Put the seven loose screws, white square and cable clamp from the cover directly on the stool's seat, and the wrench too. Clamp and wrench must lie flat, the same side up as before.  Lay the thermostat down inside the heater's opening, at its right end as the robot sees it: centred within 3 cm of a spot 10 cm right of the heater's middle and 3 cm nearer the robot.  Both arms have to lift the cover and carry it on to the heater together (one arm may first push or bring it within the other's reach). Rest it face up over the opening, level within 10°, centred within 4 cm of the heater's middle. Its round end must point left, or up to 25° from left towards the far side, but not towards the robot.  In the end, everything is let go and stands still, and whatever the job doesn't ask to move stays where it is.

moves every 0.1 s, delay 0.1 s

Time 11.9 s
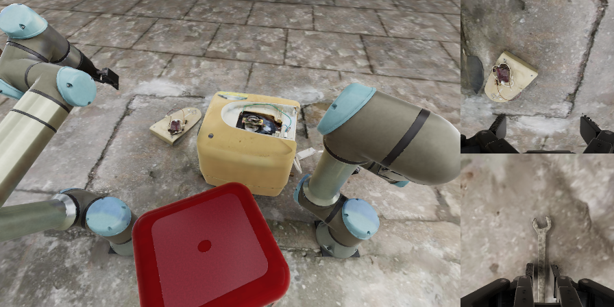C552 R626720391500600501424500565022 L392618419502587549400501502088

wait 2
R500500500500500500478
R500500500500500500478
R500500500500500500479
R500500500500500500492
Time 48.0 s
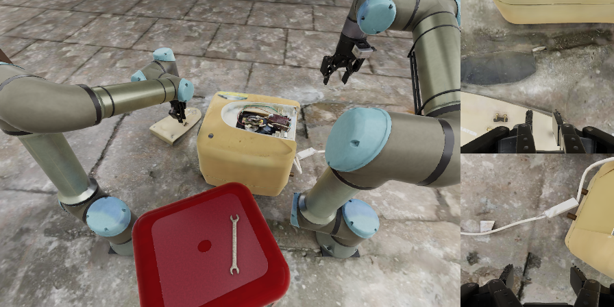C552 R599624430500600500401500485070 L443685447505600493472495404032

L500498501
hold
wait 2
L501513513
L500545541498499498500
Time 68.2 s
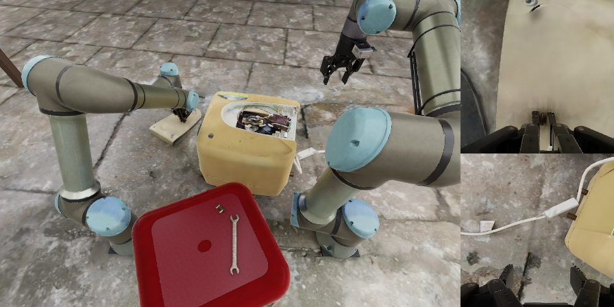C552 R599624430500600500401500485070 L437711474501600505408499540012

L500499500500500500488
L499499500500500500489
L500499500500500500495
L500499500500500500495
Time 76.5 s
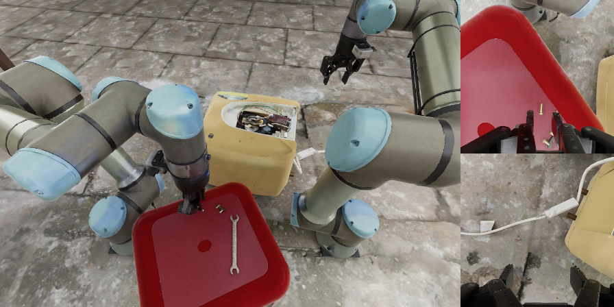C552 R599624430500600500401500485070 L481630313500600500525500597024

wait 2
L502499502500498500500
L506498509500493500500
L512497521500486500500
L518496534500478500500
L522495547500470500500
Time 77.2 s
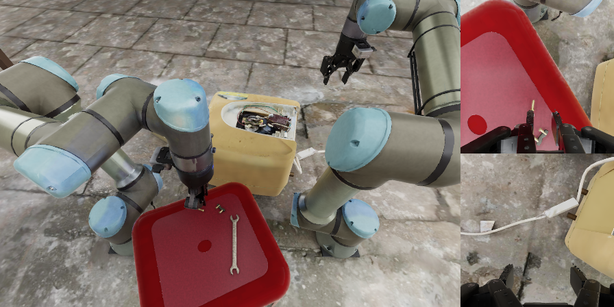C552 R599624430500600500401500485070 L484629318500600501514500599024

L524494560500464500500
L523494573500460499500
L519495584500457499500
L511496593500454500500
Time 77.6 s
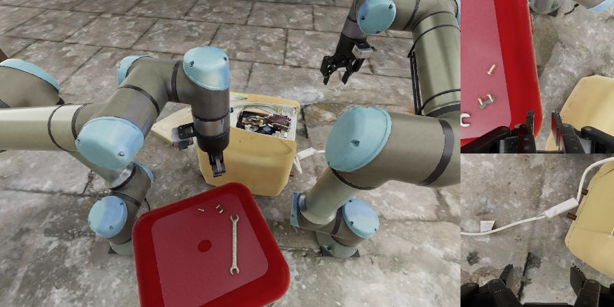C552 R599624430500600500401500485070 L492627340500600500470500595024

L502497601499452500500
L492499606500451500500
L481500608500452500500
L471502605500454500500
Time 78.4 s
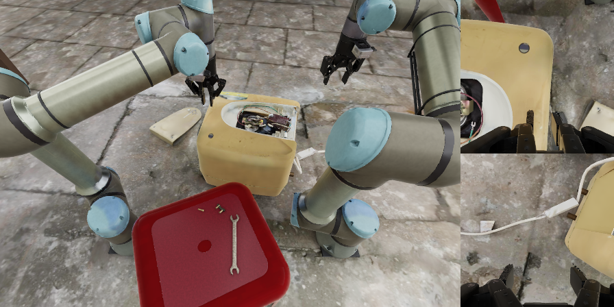C552 R599624430500600500401500485070 L479628412499600500401500512024

L467503546500479500500
L478502528500487500500
L491501512500494499500
L498500503
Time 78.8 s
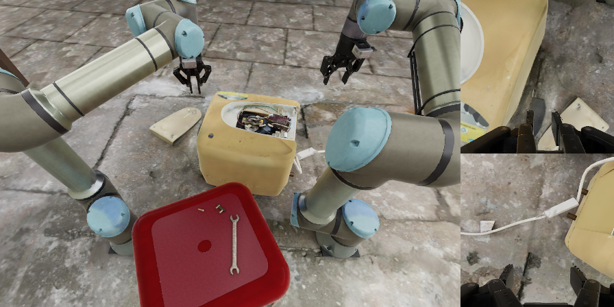C552 R599624430500600500401500485070 L468629428500600500401500488024

hold
hold
hold
L500505506500499501500
L502517524500495501500
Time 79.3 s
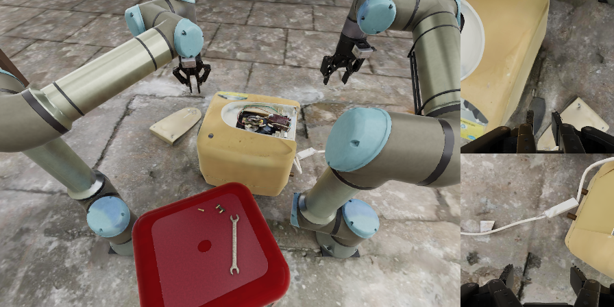C552 R599624430500600500401500485070 L468629428500600500401500487024

L504537551499489501500
L501558576499483501500
L493578593498479502500
L480595602498476502500
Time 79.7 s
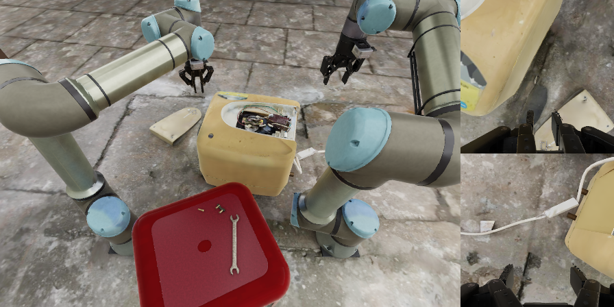C552 R599624430500600500401500485070 L469644448499600499404498472024

L467608603498475502500
L475573564499484501500
L468575557499485501500
L460582555499484501500
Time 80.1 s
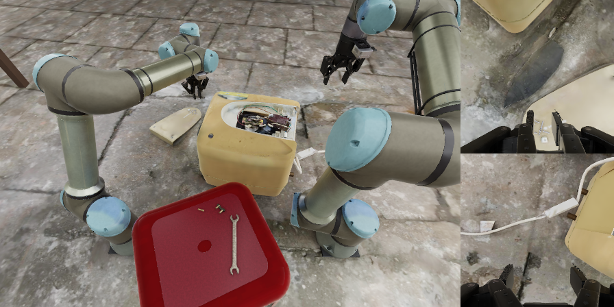C552 R599624430500600500401500485070 L460676479497600496415495448024

L444605566498480502500
L452584546498484501500
L467554527499490501500
L486525511499495500500
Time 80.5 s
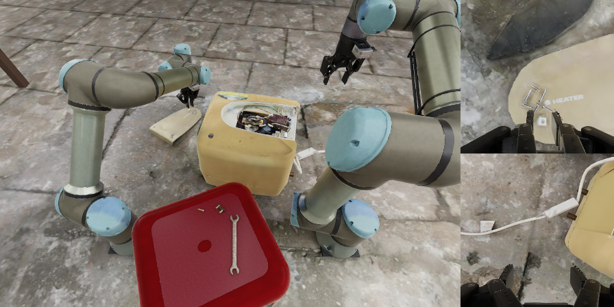C552 R599624430500600500401500485070 L443707498497600493427493432024

L497506504
hold
hold
hold
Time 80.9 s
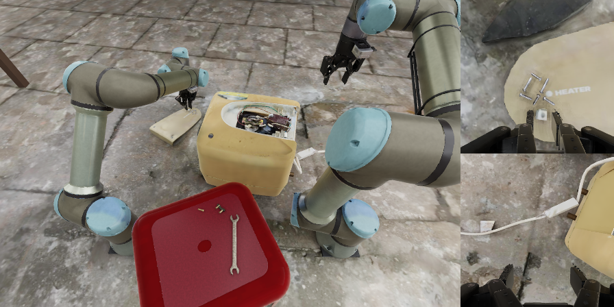C552 R599624430500600500401500485070 L441711500497600492429492430024

hold
L501501500
L502501499501501500500
L502501499
L501502499
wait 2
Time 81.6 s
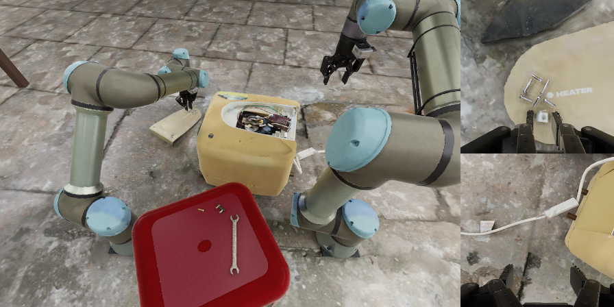C552 R599624430500600500401500485070 L441712499497600493429493430024

L500501499
hold
L500501500
L500500500
L500501500
L500502500
hold
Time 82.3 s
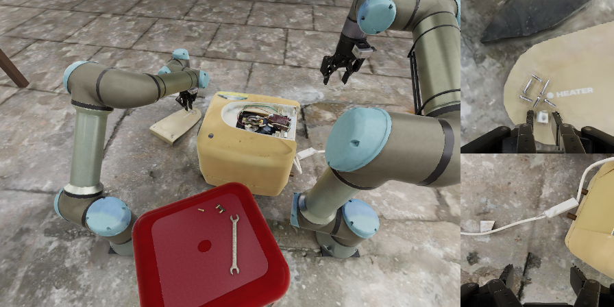C552 R599624430500600500401500485070 L441713499497600493429493430024

L500502500
L500503500
L500503500
L500502500
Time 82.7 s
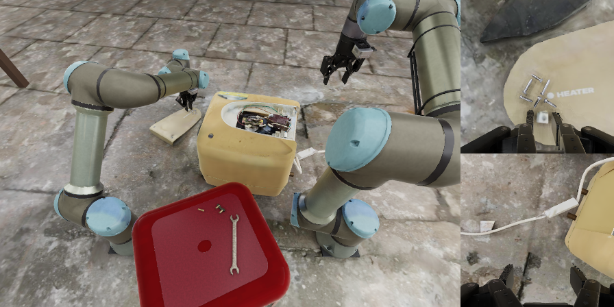C552 R599624430500600500401500485070 L441713500497600493429493430024

L500502499
L500502499
L500502500
hold
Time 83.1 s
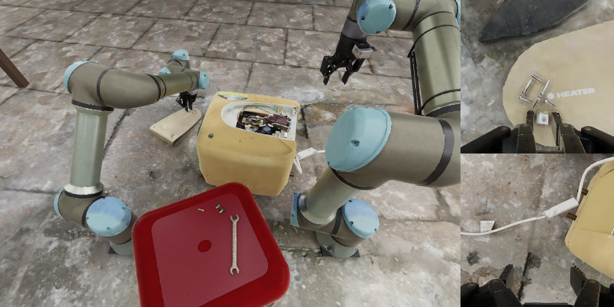C552 R599624430500600500401500485070 L441714499497600493429493430024

L501502500
L500500500
hold
L500499499
hold
L500499499500500500476
L500498499500500500476
L500498499500500500477
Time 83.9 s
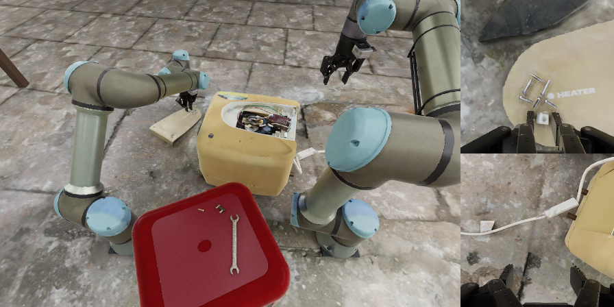C552 R599624430500600500401500485070 L441714499497600493429493430018

L499496499500500500486
L500496500500500500486
L500496500500500500486
L500496501
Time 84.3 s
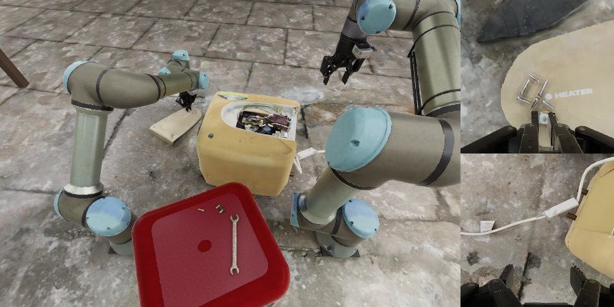C552 R599624430500600500401500485070 L441714499496600493429492430014

L500497501
L500497501
L500497501
L500498501
hold
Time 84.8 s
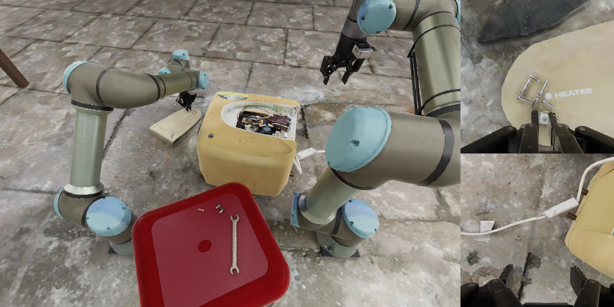C552 R599624430500600500401500485070 L441713499496600493429493430014

hold
hold
L501490499
L501479499
L505462491500502500490
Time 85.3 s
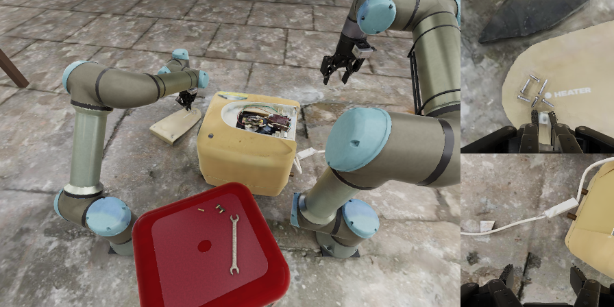C552 R599624430500600500401500485070 L441711499496600493429493430014

L510454484501503499490
L515449473501506499490
L517452468501506499490
L519454465501507499490
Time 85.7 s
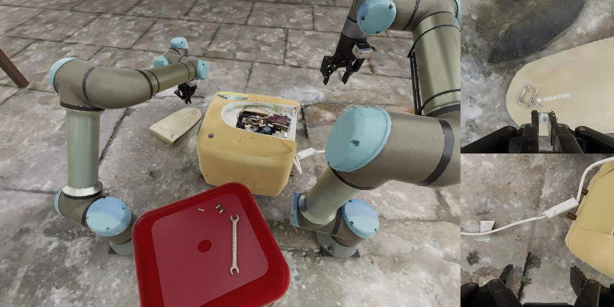C552 R599624430500600500401500485070 L444694493497600495425494434014

L519454466501507499490
L519454466501507499490
L518454466501507500490
L518454466501507500490
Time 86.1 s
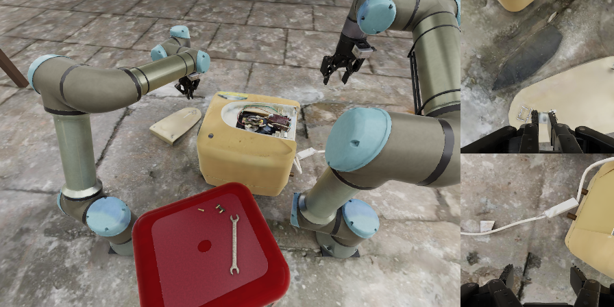C552 R599624430500600500401500485070 L451677481498600496420496440014

L518454466500507499490
L519454466500507499490
L519454466501507499490
L519453466502507499490
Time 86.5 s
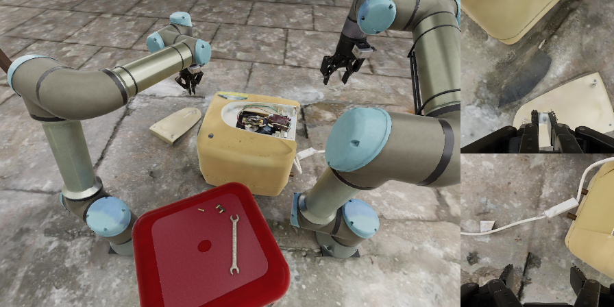C552 R599624430500600500401500485070 L457660468499600497415497447014

L518453466501507499490
L519453467501507499490
L519453467501507499490
L516461472501506499490
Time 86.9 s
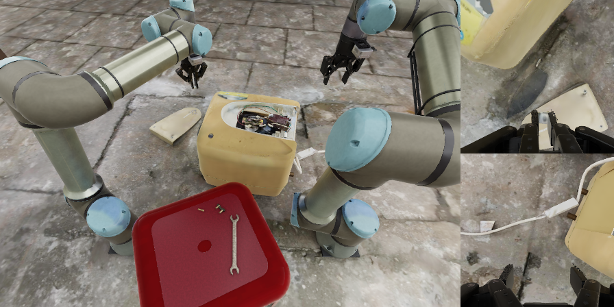C552 R599624430500600500401500485070 L463643456500600499411499455014

L513468477501505500490
L508483488
L504493495
hold
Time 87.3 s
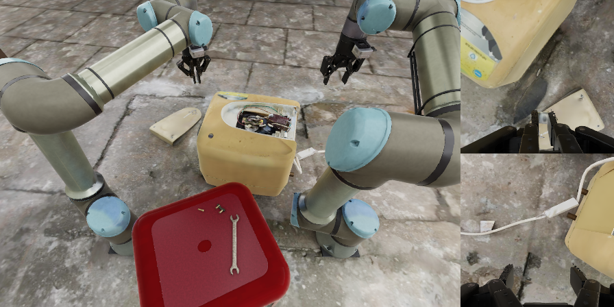C552 R599624430500600500401500485070 L467632449500600500408500460014

hold
L504501497
L514500487499504500490
L529499472499509500490
L543498455499515500490
L553498440500519500490
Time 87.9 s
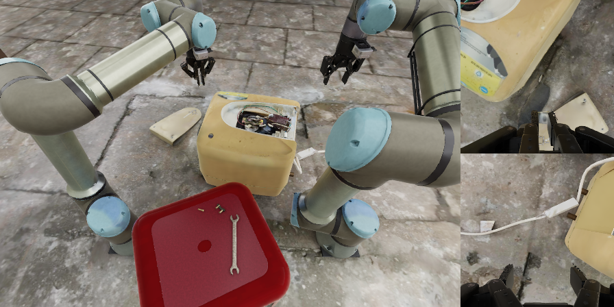C552 R599624430500600500401500485070 L474632443500600500406500466014

L559498425500523500490
L560498411500526500490
L557499399500529500490
L550500389500531500490
